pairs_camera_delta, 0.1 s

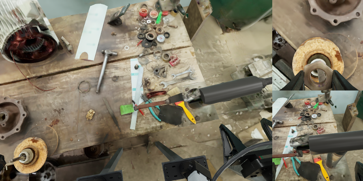R 246 83 331, -13 -68 72, 99 -13 6, 98. L -499 256 524, -37 -3 93, 53 -83 19, 36. Camera 757, 0 -23 -97

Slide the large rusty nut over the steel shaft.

R: position x=+0 y=+0 z=+0 grip=+1 | L: position x=+9 y=+2 z=+1 rotation rx=+0.0 ry=+0.1 rz=+0.5 grip=-36
